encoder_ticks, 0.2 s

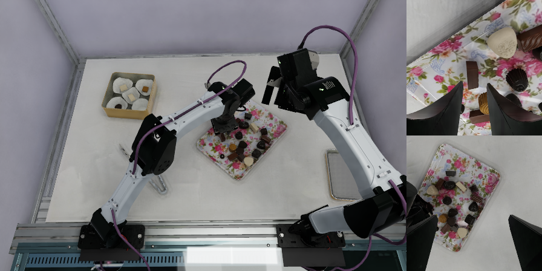R joints 22 79 86 -57 20 31, 327 -216 258, 68 -9 -72, -24 -96 -10, 87. L joints -47 139 126 -67 -15 -62, 348 -49 43, 30 7 -95, 28 -96 2, 28. Camera -171 0 948, 49 2 -87, 0 -100 -2
2303,2947,3022,1401,2280,2406,87,1510,3629,3477,1287,1877,1340,28

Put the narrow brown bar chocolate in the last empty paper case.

2303,2947,3022,1401,2280,2406,87,1508,3654,3471,1296,1874,1344,28
